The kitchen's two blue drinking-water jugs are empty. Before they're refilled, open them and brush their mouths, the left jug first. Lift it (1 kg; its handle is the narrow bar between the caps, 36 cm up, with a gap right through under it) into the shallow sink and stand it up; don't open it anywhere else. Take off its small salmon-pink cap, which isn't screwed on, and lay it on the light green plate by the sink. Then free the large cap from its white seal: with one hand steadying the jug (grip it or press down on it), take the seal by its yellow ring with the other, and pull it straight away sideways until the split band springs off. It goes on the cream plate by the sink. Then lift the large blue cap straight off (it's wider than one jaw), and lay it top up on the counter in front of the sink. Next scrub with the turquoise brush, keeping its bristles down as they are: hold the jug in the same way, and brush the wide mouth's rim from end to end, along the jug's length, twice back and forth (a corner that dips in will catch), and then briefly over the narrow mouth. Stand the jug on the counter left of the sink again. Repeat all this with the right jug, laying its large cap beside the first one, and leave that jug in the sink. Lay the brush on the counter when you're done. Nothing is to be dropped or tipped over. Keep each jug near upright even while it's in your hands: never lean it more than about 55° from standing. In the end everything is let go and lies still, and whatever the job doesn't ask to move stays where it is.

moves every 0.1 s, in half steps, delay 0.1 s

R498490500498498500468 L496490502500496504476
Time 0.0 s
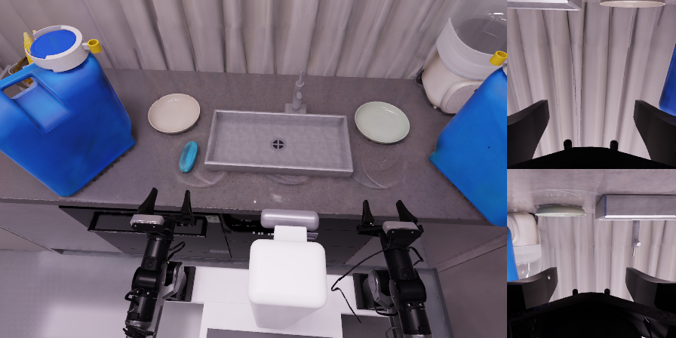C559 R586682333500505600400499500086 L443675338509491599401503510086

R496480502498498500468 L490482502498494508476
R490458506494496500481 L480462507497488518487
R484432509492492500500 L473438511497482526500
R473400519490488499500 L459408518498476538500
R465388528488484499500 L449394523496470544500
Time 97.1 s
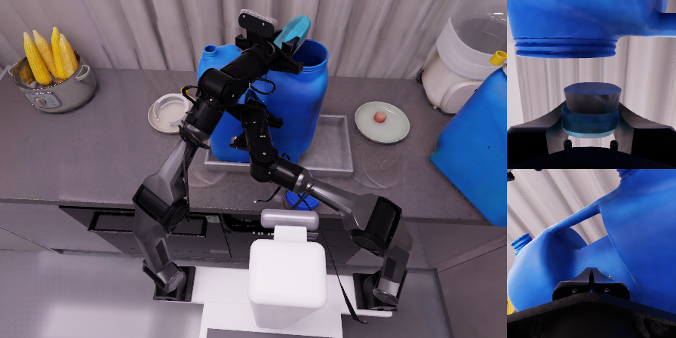C559 R496635389484509598584553509000 L519600395560508579420501561038

R498534504494504494500 L487474489506500498490
R498534504494504494500 L492484494
R498534504494504494500 L496494498
R498534504494504494500
R498534504494504494500
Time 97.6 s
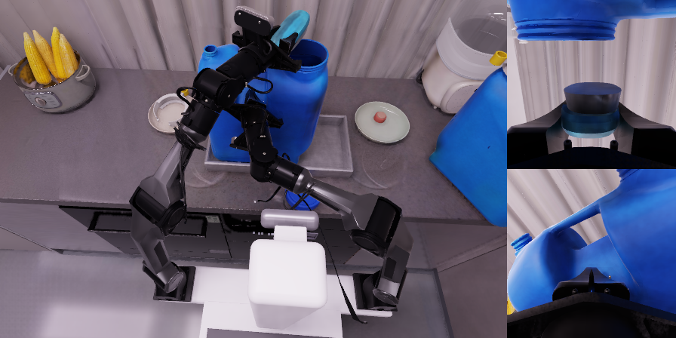C559 R496635389484509598584553509000 L518596394561505579421500561038

R498534504494504494500
R498534504494504494500
R498534504494504494500 L500504502
R498534504494504494500 L502504502
R498534504494504494500 L502504502
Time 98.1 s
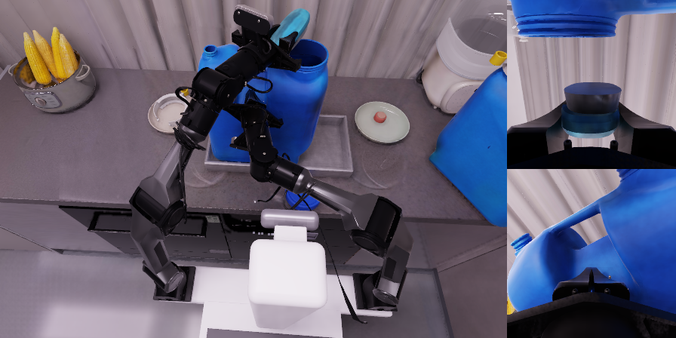C559 R496635389484509598584553509000 L518595393561504579421501561038

R498534504494504494500 L502506502
R498534504494504494500 L502506504
R498534504494504494500 L502506504
R498534504494504494500 L504510508500500500509
R498534504494504494500 L509512512
R498534504494504494500 L513516517
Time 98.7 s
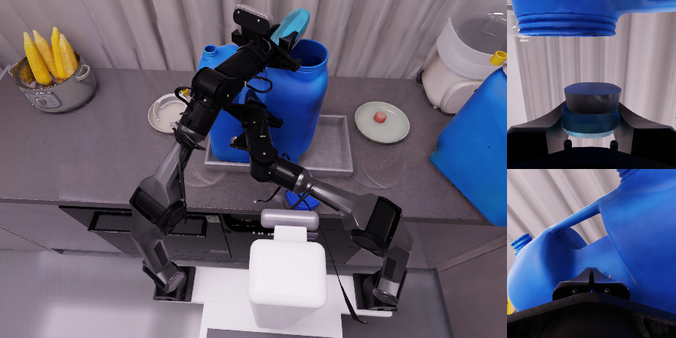C559 R496635389484509598584553509000 L518595393561504579421501561039

R498534504494504494500 L517518523502500500509
R498534504494504494500 L521522529504500500500
R498534504494504494500 L524524531506500500500
R498534504494504494500 L526528531506500500500
R498534504494504494500 L524534531506500500500
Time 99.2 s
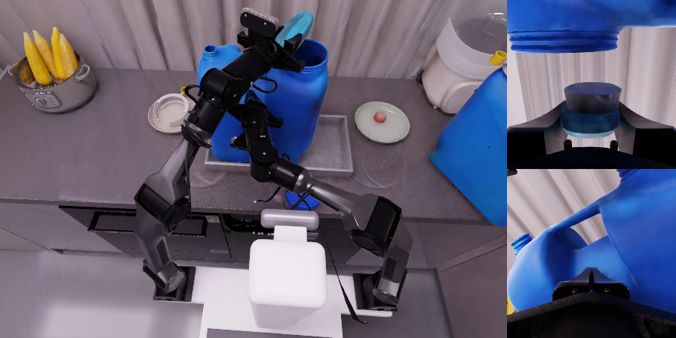C559 R496635389484509598584553509000 L521599397561504579421499561040

R498534504494504494500 L519536525
R498534504494504494500 L515536521
R498534504494504494500 L509530512
R498534504494504494500 L506532508502500502500
R498534504494504494500 L502536504
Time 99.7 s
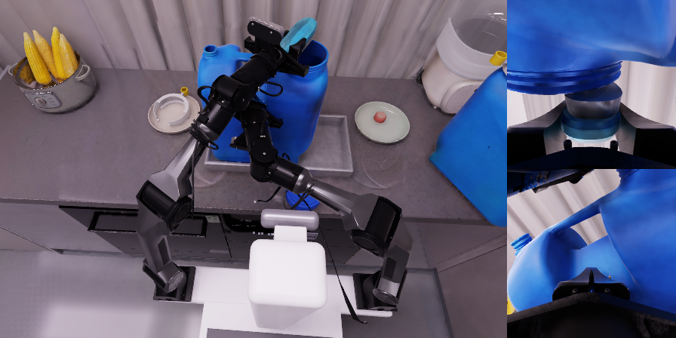C559 R496635389484509598584553509000 L524604401561499579421499561041

R498534504494504494500 L502540504498500506509
R498534504494504494500 L504542504496500506500
R498534504494504494500 L504542506494500506500
R498534504494504494500 L504540506494500506500
R498534504494504494500 L504536506492500508500
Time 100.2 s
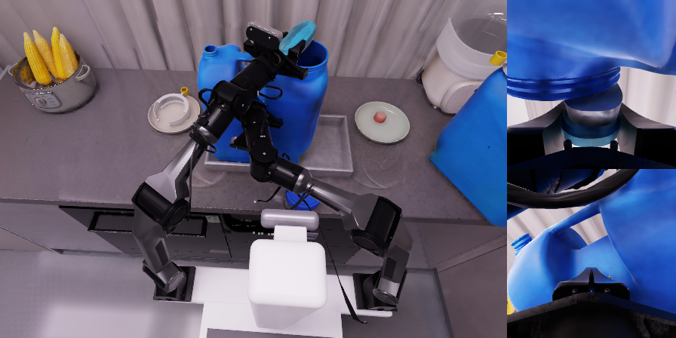C559 R496635389484509598584553509000 L523605401561496579421498561042

R498534504494504494500 L504534506492500508500
R498534504494504494500 L504534504492500508500
R498534504494504494500 L504524504492500506500
R498534504494504494500 L504516504494500506500
R498534504494504494500 L502502504494500506500
R498534504494504494500 L502490504494500504500
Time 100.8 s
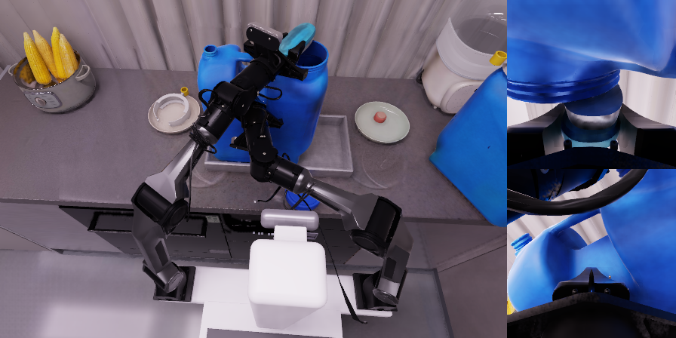C559 R496635389484509598584553509000 L523605401561498579421498561042

R498534504494504494500 L502488504494500504500
R498534504494504494500 L502486504
R498534504494504494500 L500486502
R498534504494504494500 L498488500
R498534504494504494500 L498488500
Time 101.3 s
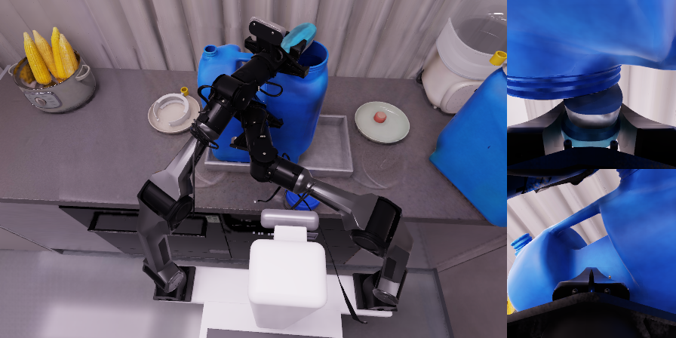C559 R496635389484509598584553509000 L524605401561503579421497561042

R498534504494504494500 L498490500
R498534504494504494500 L498490500
R498534504494504494500 L498490500
R498534504494504494500 L498490500
R498534504494504494500 L498490500
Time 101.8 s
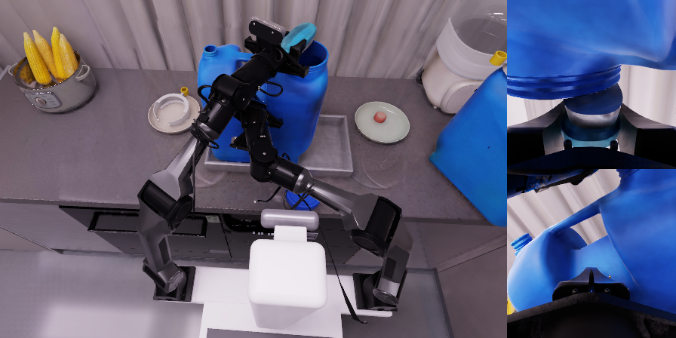C559 R496635389484509598584553509000 L524605402561503579421497561042

R498532504494504494500 L498490498
R498534504494504494500 L498490498
R498534504494504494500 L498492498
R498534504494504494500 L498492498
R498534504494504494500 L500492498
R498534504494504494500 L498492498
R498534504494504494500 L498494498
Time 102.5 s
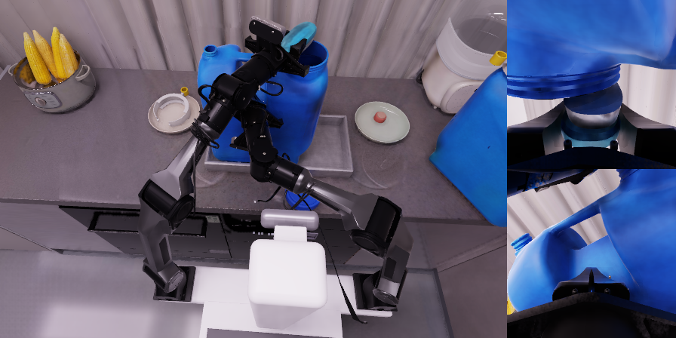C559 R496635389484509598584553509000 L524604402561502579421497561042

R498532504494504494500
R498534504494504494500
R498534504494504494500 L496504496500500498490
R498534504494504494500 L494512494
R498534504494504494500 L483524487498498494460
R498534504494504494500 L475532479496498492460
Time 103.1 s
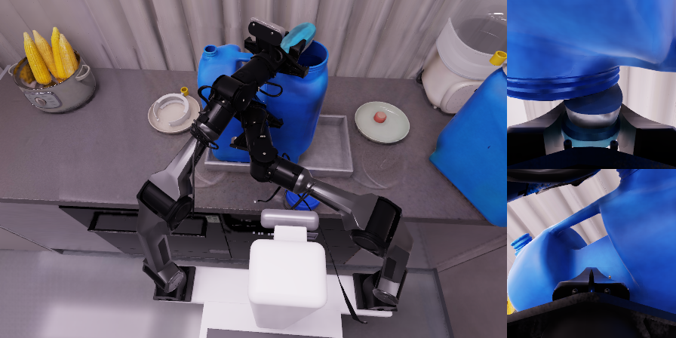C559 R496635389484509598584553509000 L523605401561501579421498561040

R498534504494504494500 L465532474495498488460
R498534504494504494500 L463534474495500488490
R498534504494504494500 L471536481494500490490
R498534504494504494500 L482538491492500494490
R498534504494504494500 L498536490496502500490
